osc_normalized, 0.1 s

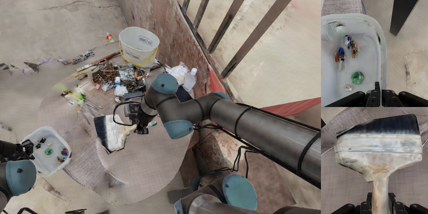R 341 -30 99, 0 30 -95, 100 0 0, 30. L 308 389 79, 8 -11 -99, -57 81 -14, 5. Camera 70 13 760, 46 -23 -86, -25 -96 12

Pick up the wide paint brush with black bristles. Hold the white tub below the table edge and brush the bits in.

[0.000, 0.000, -0.030, 0.000, 0.000, 0.000, 1.00, 0.021, -0.030, -0.010, 0.000, 0.000, 0.000, 1.00]
